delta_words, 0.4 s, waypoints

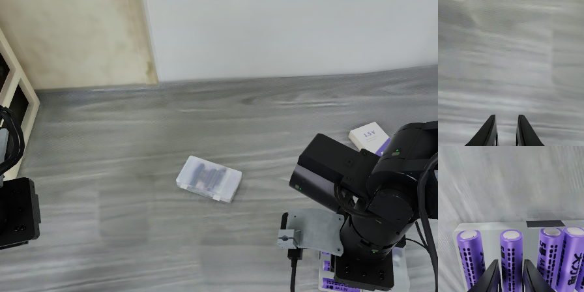R 165 534 203, 0 100 2, 20 -2 98, 19. L -257 429 223, -9 91 41, 97 -1 22, 17. Camera 551, -2 79 62, 100 2 0

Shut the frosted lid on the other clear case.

R left 2 up 9 tipaway 1 tipleft 2 close 1 L right 0 open 1
